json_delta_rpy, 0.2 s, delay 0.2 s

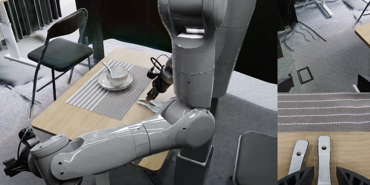R 257 -211 31, 53 -1 -85, -2 -100 0, 26. L 368 414 228, 76 -30 -57, -38 -92 -3, 80. Camera -146 775 843, 34 -73 -59, -91 -42 0

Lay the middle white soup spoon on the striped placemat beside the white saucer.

{"right": {"position": {"x": 0.6, "y": 0.0, "z": -2.4}, "grip": 0.31}}
